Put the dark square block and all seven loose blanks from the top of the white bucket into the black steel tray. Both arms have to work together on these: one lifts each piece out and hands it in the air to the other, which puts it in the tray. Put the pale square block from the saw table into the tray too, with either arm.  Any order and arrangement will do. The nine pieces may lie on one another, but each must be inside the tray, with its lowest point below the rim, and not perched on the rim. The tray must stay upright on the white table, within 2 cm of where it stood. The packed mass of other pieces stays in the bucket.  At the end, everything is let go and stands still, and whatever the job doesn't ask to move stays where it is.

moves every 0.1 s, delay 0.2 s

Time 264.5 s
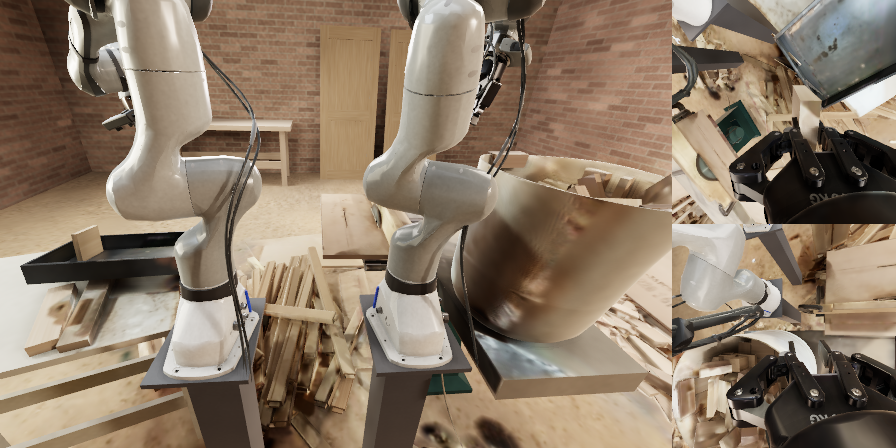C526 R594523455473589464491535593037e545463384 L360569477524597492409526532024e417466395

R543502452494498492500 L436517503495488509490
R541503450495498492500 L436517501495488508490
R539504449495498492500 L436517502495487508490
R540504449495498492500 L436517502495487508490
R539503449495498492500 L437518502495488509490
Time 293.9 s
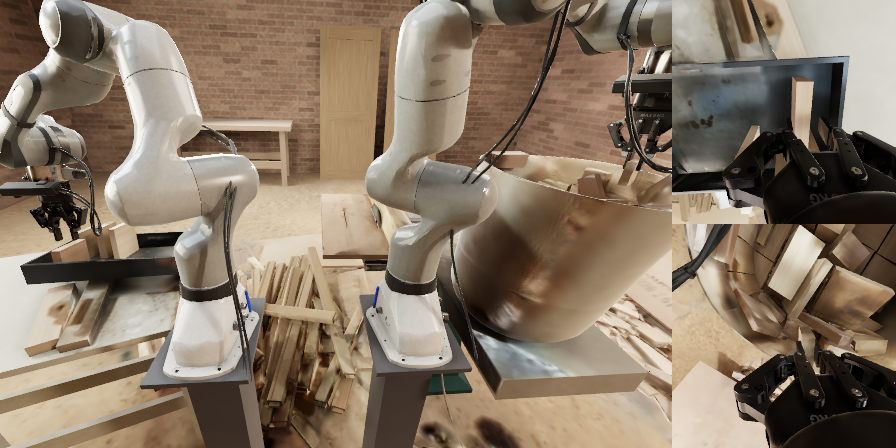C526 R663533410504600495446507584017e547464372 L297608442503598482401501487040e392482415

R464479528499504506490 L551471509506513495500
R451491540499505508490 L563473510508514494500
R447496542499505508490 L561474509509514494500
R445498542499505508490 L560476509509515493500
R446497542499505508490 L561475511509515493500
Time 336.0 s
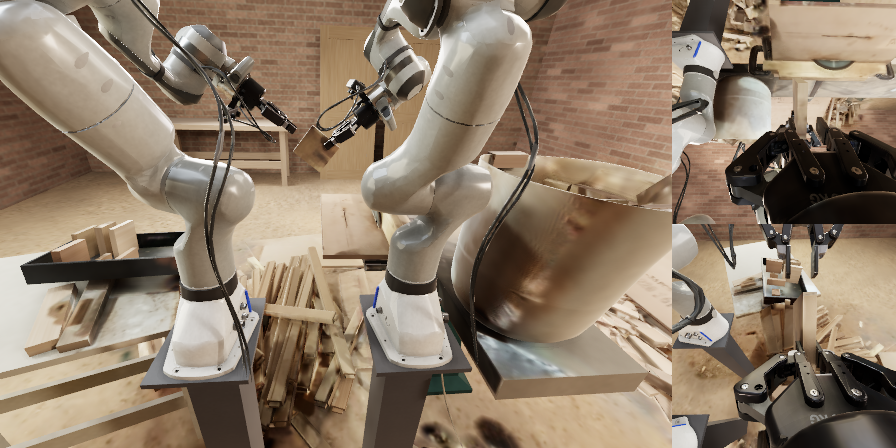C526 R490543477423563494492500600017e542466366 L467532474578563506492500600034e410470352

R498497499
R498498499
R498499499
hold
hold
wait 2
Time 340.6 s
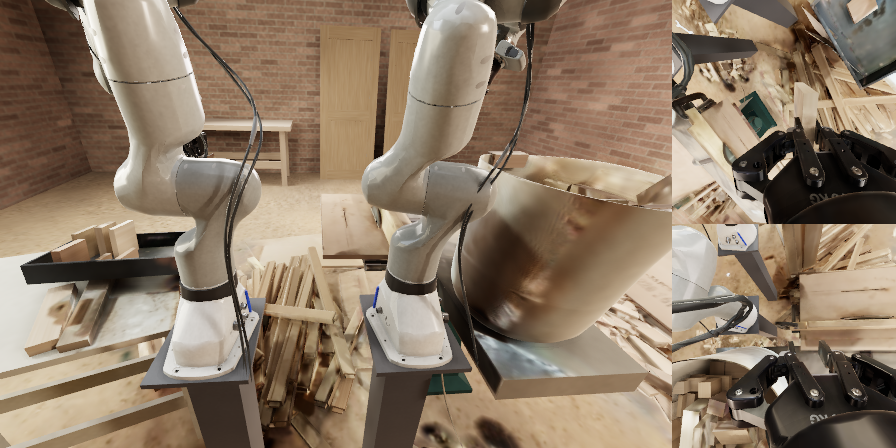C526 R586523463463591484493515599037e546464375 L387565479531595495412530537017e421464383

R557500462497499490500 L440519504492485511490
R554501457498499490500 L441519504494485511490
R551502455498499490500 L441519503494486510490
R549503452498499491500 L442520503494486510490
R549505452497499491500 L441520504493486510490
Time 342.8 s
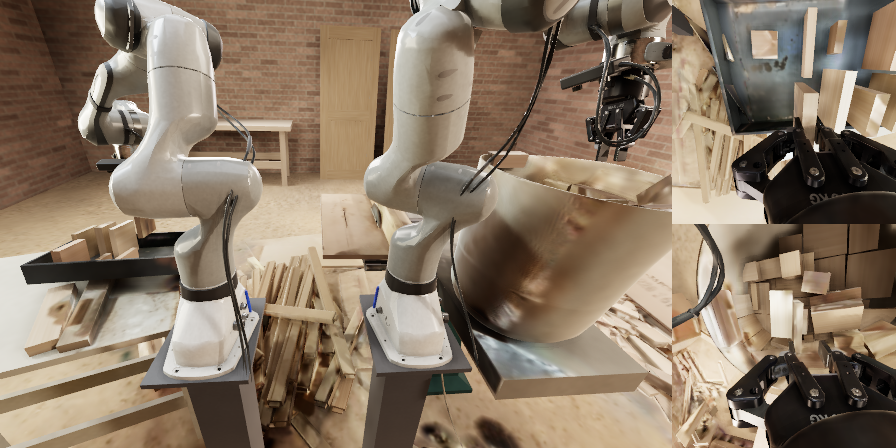C526 R647533407501597474499526597037e543466364 L332606479503598483401500485017e410480425

R500508498 L500504499
R500516495 L500509498499500500490
R500528492 L500519497
R500533491500501499500 L501526498498500500490
R500536491 L501528497
R500535491 L500525496
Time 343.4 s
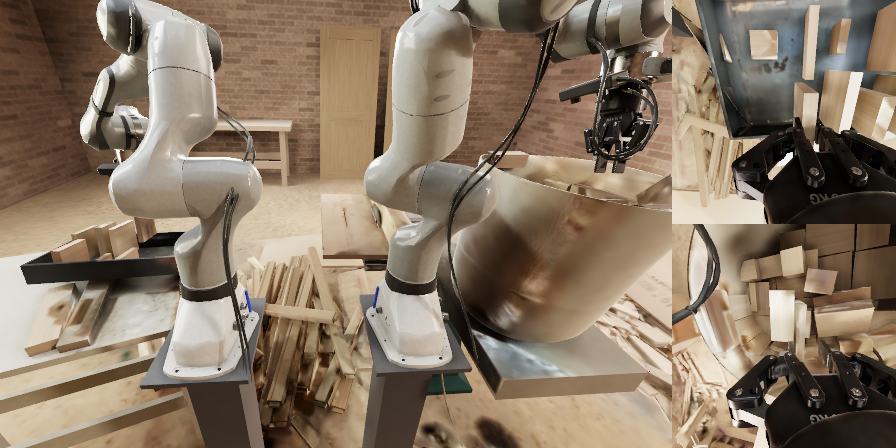C526 R647542404501596474499526596037e543466363 L332612477503598481401500485017e409482427

R500529492 L499517497
R501524494 L500512497
R501516497 L500508499
R501511497 L501507499
R501505498500500500464 L500505499500500501517
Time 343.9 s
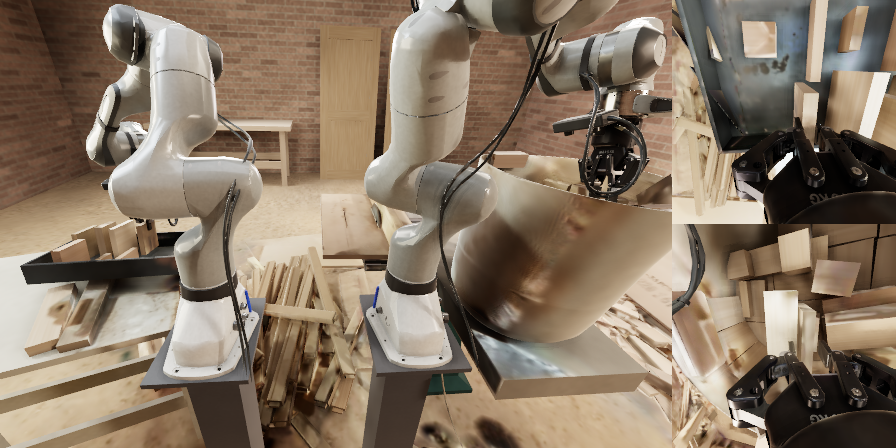C526 R647556401501597474500526597037e542467362 L333621476503598480401500485017e407485431

R500503499500500500464 L500503500500500500517
R500501500500500500467 L500501500500500500517
R500501500500500500476 L500500500500500500509
R501500500500500499483
R501500500500500499484
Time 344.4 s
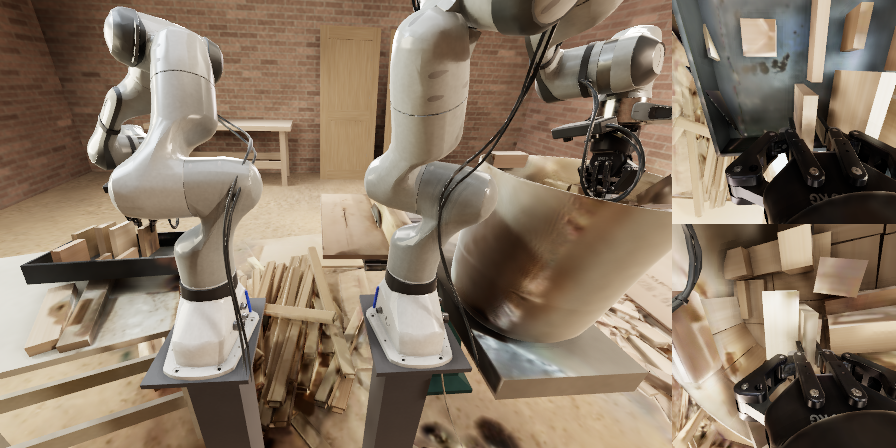C526 R647558400501597474500526597017e543467362 L333623476503598481401500485034e407486432

R500500500500500500484
hold
hold
R499493502 L500495500
R499485503 L500490501
R500474505 L500479503
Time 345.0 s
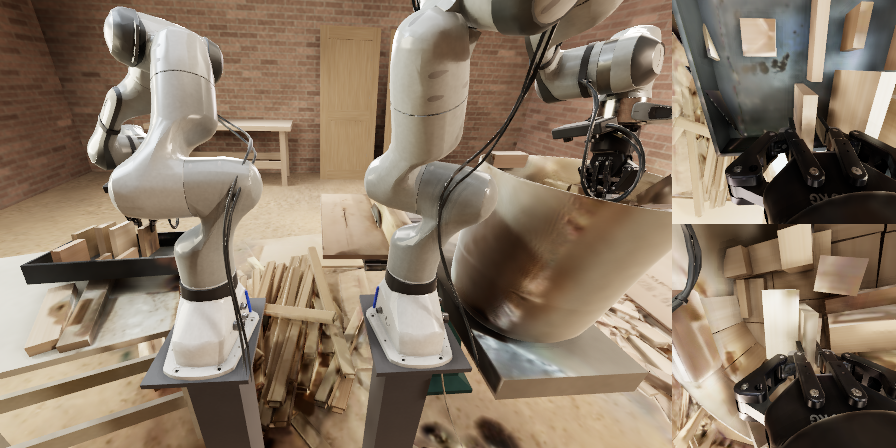C526 R647558400501596474500526596017e542467362 L333623476503598481401500485034e407485431

R499469505 L499471505
R499457506 L500466506
R499447505 L500467505
R499435505 L511468502501503498505
R498431503 L521468501504507497505
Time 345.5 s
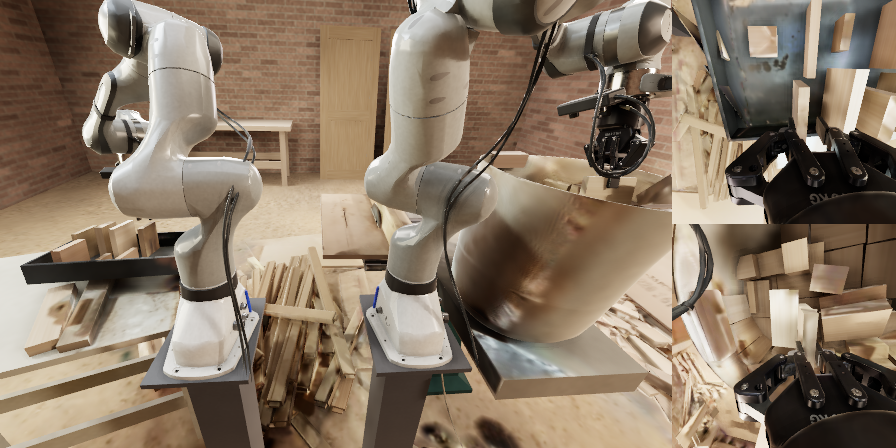C526 R647539403502597474500526597017e542467363 L333609479503598481401500486034e410480424

R490441515500500502490 L537469499507511495505
R483451523500500504490 L544471496508514494500
R469472538501500507490 L548474496508515493500
R460484545502501509490 L546474497508514494500
R454494549502501509490 L547474497508514494500
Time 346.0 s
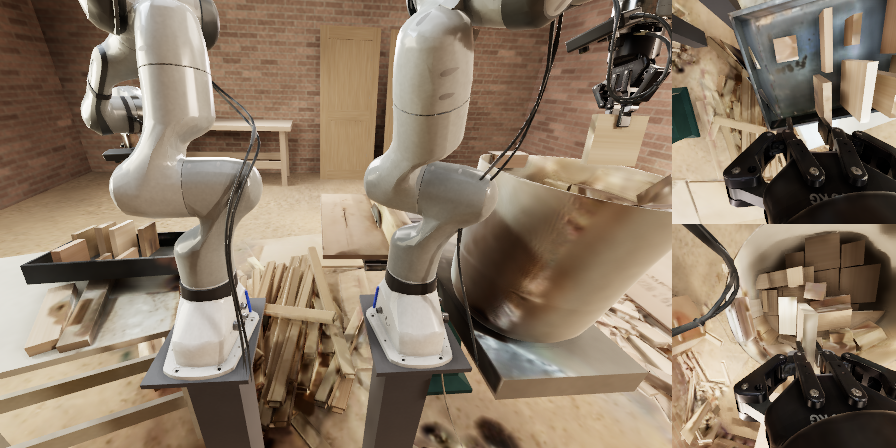C526 R641514410499597475498525597017e542466366 L348594479509599490401509505039e415470410

R455496549502501509490 L548474496509515493500
R454496550503501509490 L547473496509515493500
R454496550503500509490 L547473496509514493500
R452496549502500509490 L548474497508514493500
R450497547502501510490 L548474497508515492500
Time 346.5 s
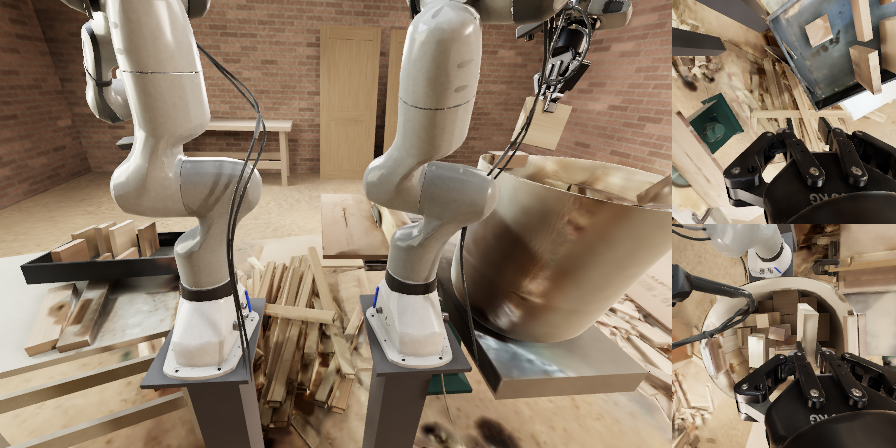C526 R615511438481596479495520598017e545464373 L375579478521598503409518536039e421464385

R448500545502501510490 L546474498508515493500
R447502541503501509490 L547473498508514493500
R443505537503501509490 L548473497509514493500
R441507534503501509490 L547473496509515492500
R439511529503501509490 L547474496508514493500
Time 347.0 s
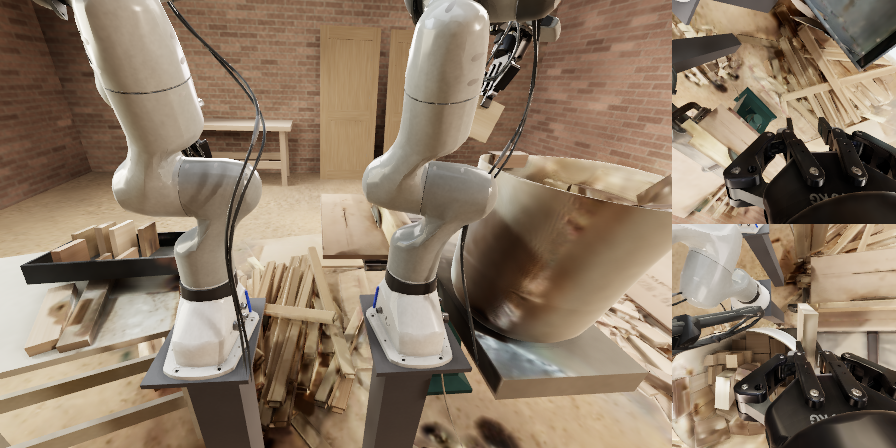C526 R587511460465592483493515599017e545463377 L400565477535593510425521563039e423464367

R438513526503501508490 L548474498508514493500
R436516520503501508490 L548473498508515493500
R436517517503501508490 L547473497508515492500
R436519513503501508490 L546473497508514493500
R435520510503501508490 L547473498509514493500
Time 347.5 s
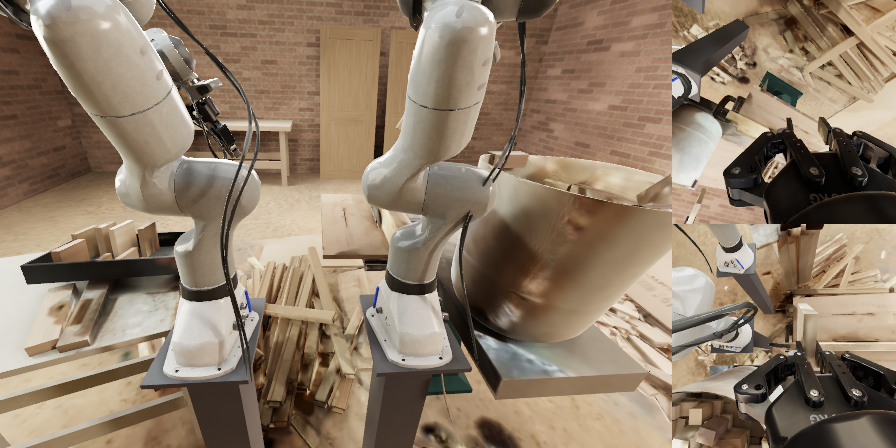C526 R555518472450586487492510599017e542464373 L425550476550586512449518584039e421467355

R435522505502501507490 L547473497508515493500
R435523504502501507490 L547473497508515492500
R436523503503500507490 L546473498508514493500
R435522503503501507490 L545474498508514493500
R437522503502501507490 L539479497507512494500
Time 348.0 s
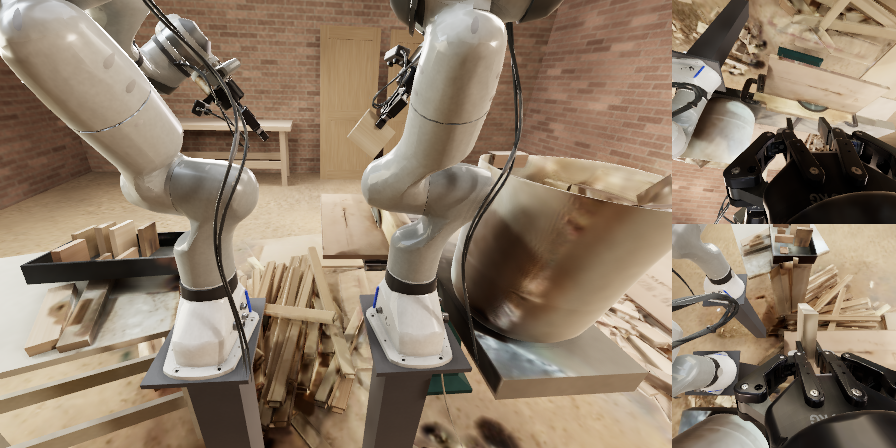C526 R524529475440580490491506599017e540466366 L448538475562577510473509596039e416469350

R437521503502501507490 L535484499505510495500
R448518503502501506490 L527495500503506497500
R457514503502501505490 L522503501502503498500
R473507502502500504490 L512508502
R482505502 L508507501
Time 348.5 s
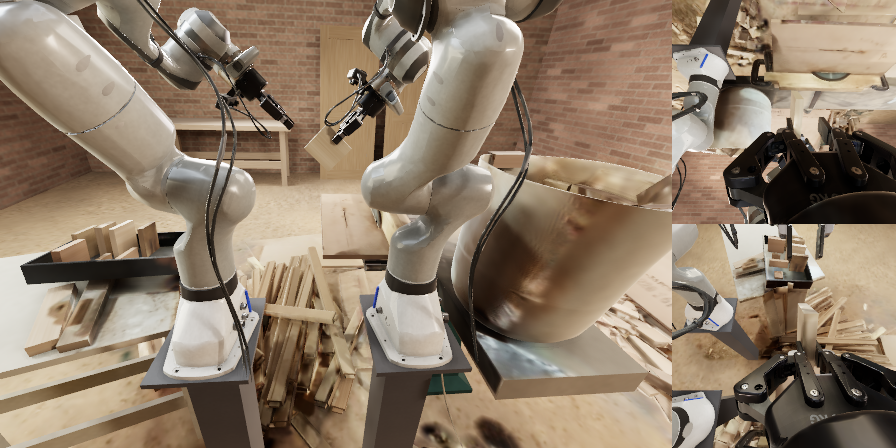C526 R492541476431572494492501600017e539467363 L467530474570571505492501600039e412470351

R493501502 L503503501
R496499501 L502501501
R498498501
R499498501
R499498501
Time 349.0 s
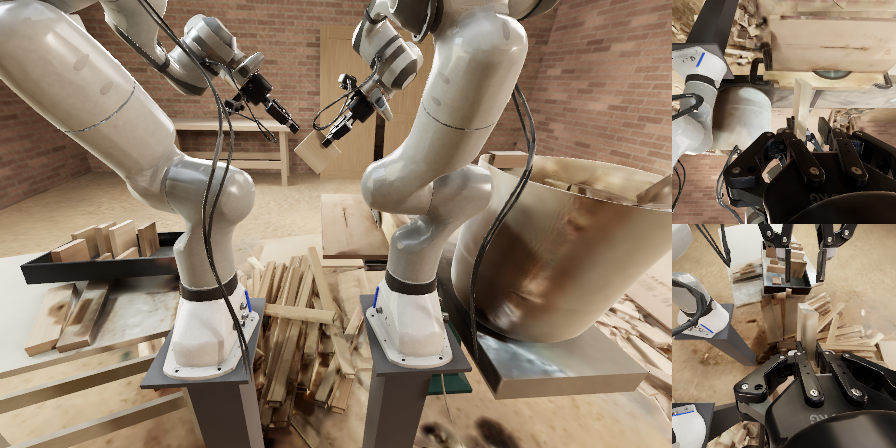C526 R488542476430571494492500600017e539467363 L469532475571571506492500600039e412469352

R499498501
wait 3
L504505501501501500500
L508509503502502501500
L516516505
L521519505502501500500
L518518503
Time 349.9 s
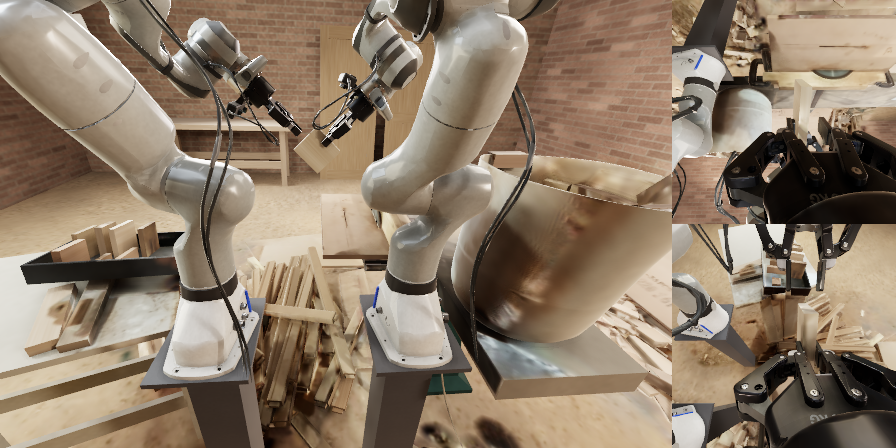C526 R488542476430571494491500600017e539467363 L471535475570571506493499600039e413469353

L512514501
L507507500
L506506500
L504505501500500500461
L502503500500500500461
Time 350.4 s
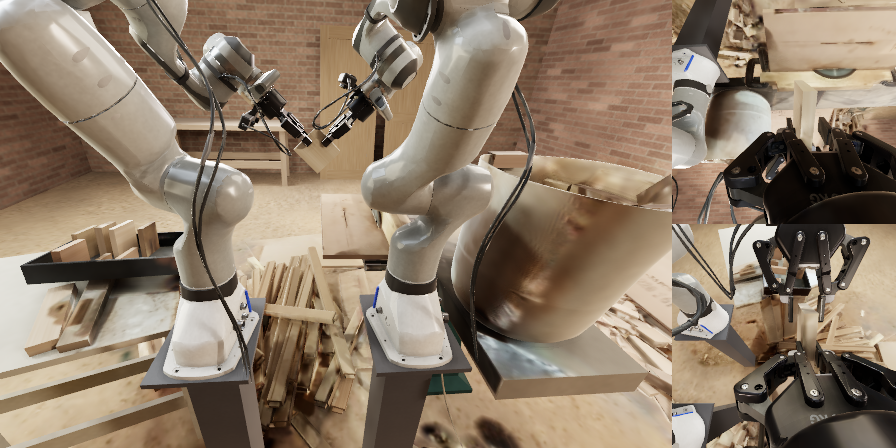C526 R488542476430571494491500600017e539467363 L479542477570571506494497600039e413467357

L501500500500500500464
L500499500500500500474
L500499500500500500483
L500500500500500500483
L500500500500500500483
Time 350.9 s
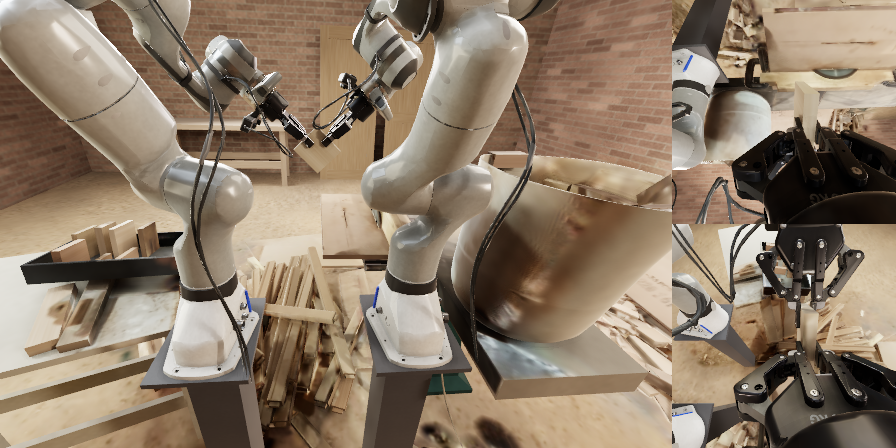C526 R488542476430571494492500600017e539467363 L479543477570571506494497600017e413467358

hold
R500500499500500500520
R500499499500500500520
R500499499500500500520
R501500501500501500511
R505496502 L493498499
R509493502 L486496499
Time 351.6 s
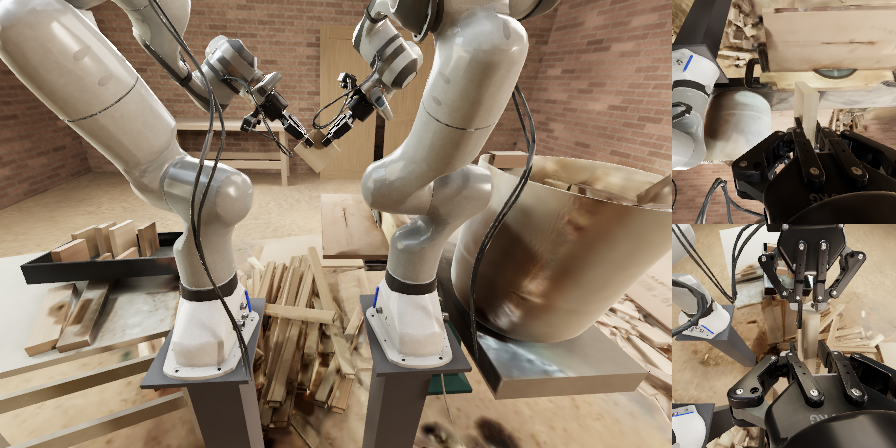C526 R488541476430571494491500600037e539467363 L479543477570571506494497600017e413467357

R519482501 L465495497498498502490
R527474500 L450494496496496503490
R534466501500500499540 L438504498490488507490
R535466502500500499540 L437514501485481510490
R529472502499500500540 L440522503482479512490
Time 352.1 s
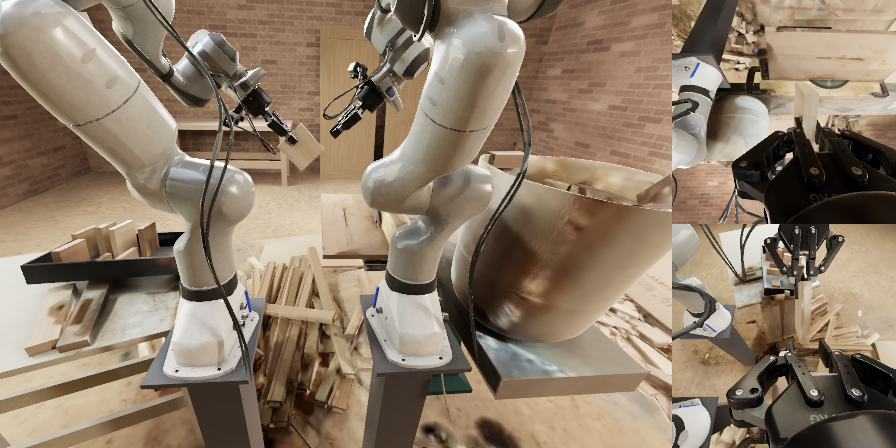C526 R496533477429571495492499600039e539467362 L464541477568573507487502599017e414468355

R524477501499499500532 L442522504481478512490
R515487501499499499523 L441522504481478512490
R510491501500500499514 L440522504482478513490
R504497500500500500505 L439522504483478512490
R503500499 L438522505483477512490
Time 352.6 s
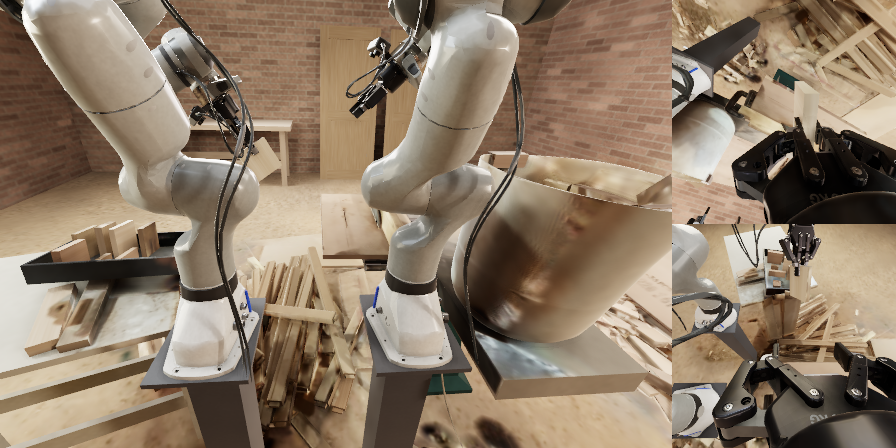C526 R508521478430571495492499600081e541466363 L428554479546589504443526578017e421465363

L438523505485478512490
L437523505486479512490
L437522505488479511490
L436523504489480511490
L436523505491481512490
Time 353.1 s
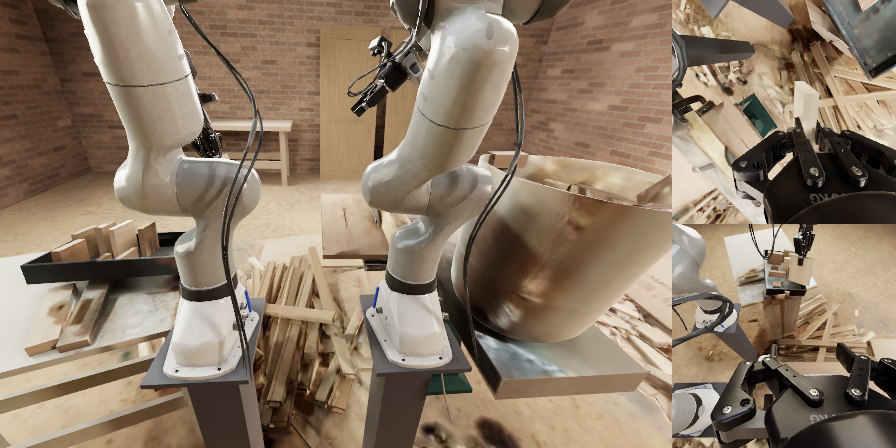C526 R509520478429570495492499600080e541466363 L399565481529596495414528543017e423463378

L437523506493481512490
L437522506494481512490
L437523504493482511490
L442525503493483510490
L448529503494485509490
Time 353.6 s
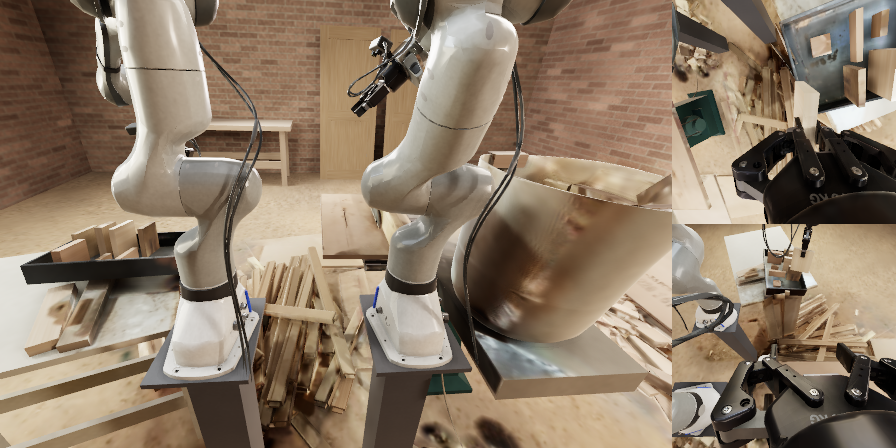C526 R509521478429571495492499600080e541466363 L362579484510599488401510502017e419466400

L466536499497490507490
L481540495498495504490
L496540493
L499538493
L501527495
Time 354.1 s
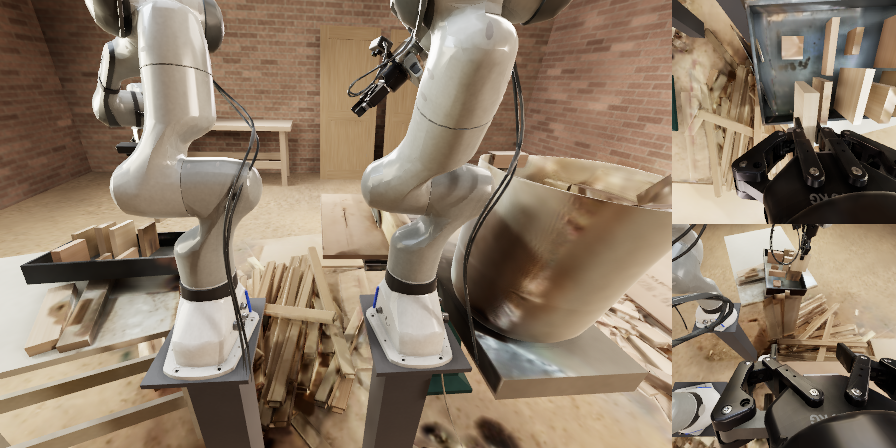C526 R509521478429571495492499600080e541466363 L347598483503598482401500485017e415473416

L500517497
L500504499
hold
hold
hold
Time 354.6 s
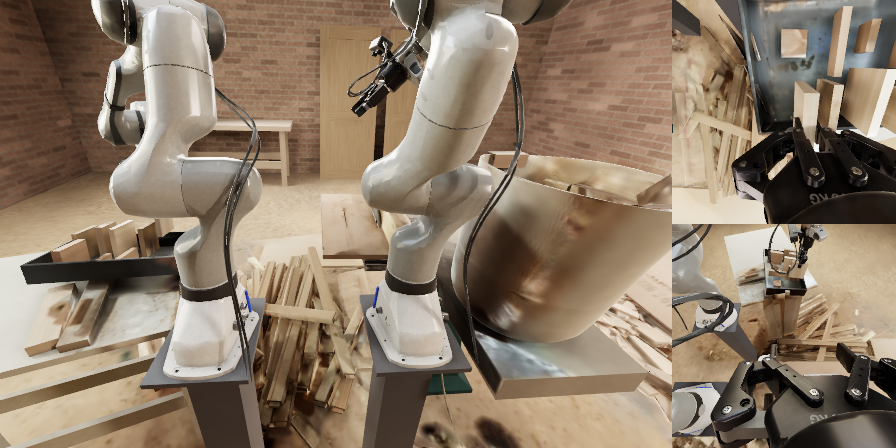C526 R509521478429571495492499600080e541466363 L347606481502598482401500485017e413476420

L500507498
L501514497
L501527495
L501533495
L500530495
L500522497
L500513498
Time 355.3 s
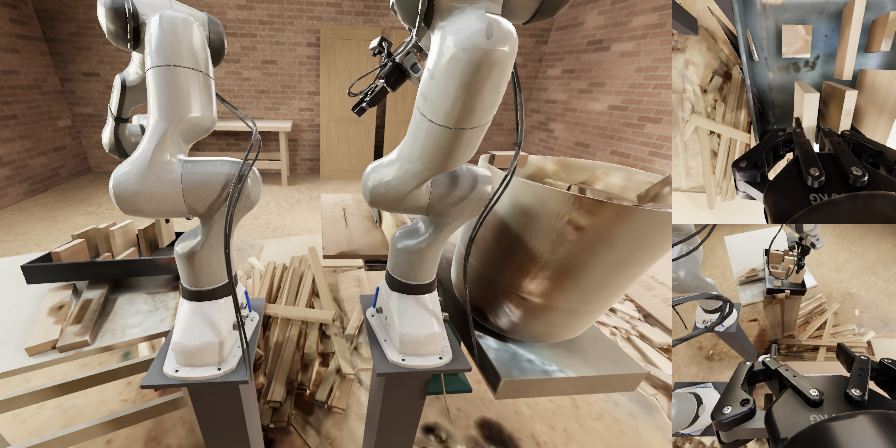C526 R509521478429571495492499600080e541466363 L348618479502598482401500486017e412478424

L500510498
L499506499500500500518
L500503500500500500518
L500501501500500500518
L500501500500500500510
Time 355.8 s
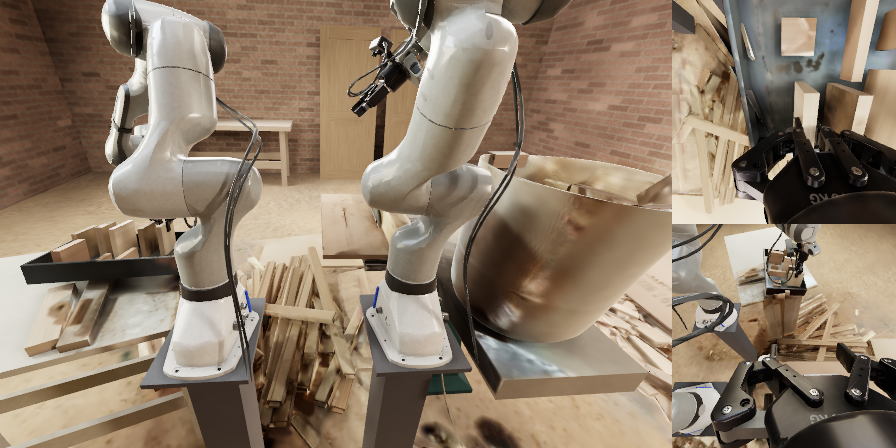C526 R509521478429571495492499600080e541466363 L348623478503598482401500486025e411481427

hold
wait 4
L500492502
L499484503
L500469504500500500540
L500460504499500500540
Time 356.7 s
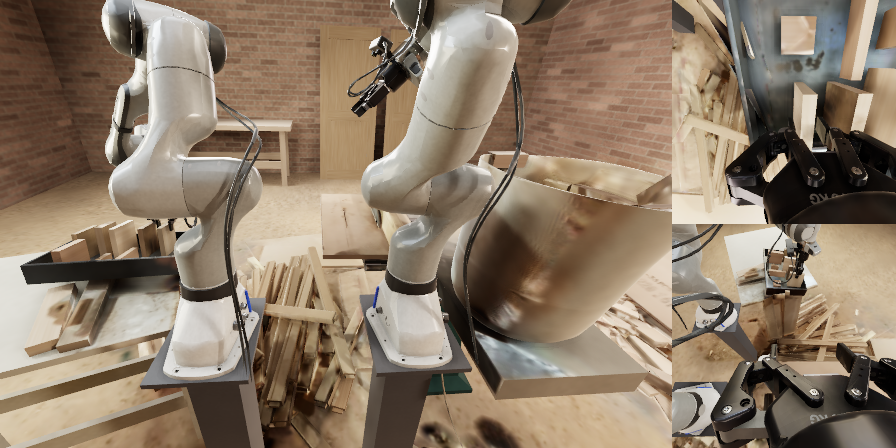C526 R509521478429571495492499600080e541466363 L348621479503599483401500486035e412479425

L500447507499500500540
L499441509499500501532
L499445508499500501522
L500455505499500500513
L499473503
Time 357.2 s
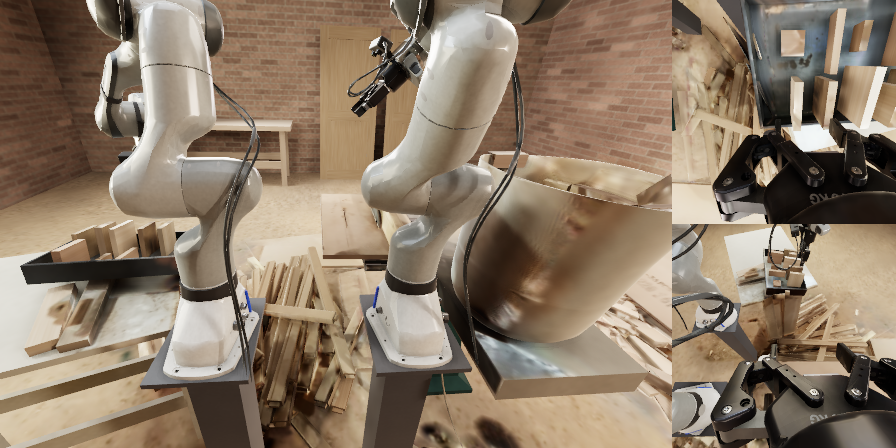C526 R509521478429571495492499600080e541466363 L347597483502599484401500486072e414473416

L499482501
L501493499
L501498499
hold
hold
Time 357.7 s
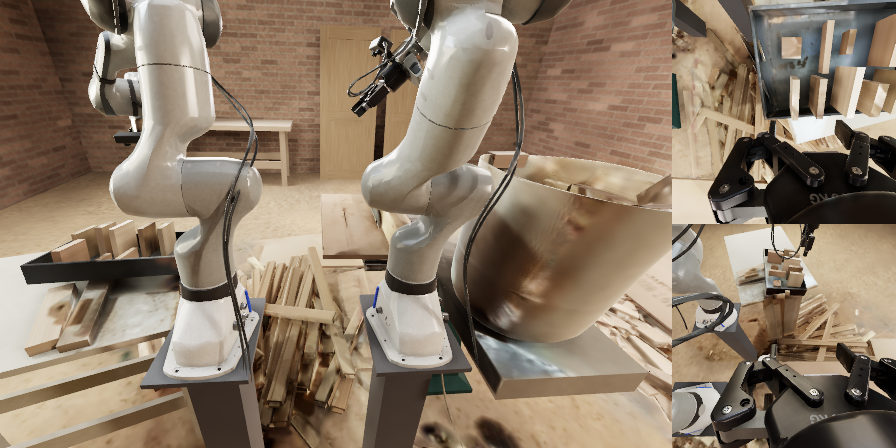C526 R509521478429571495492499600080e541466363 L347586485503599483401500486080e415471412

hold
hold
hold
hold
hold
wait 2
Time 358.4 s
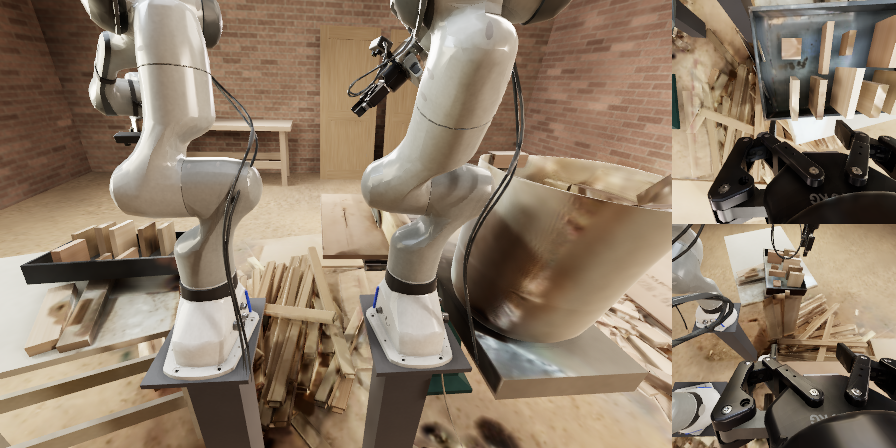C526 R509521478429571495492499600080e541466363 L347586485502598483401500486080e415471412

hold
hold
hold
hold
hold
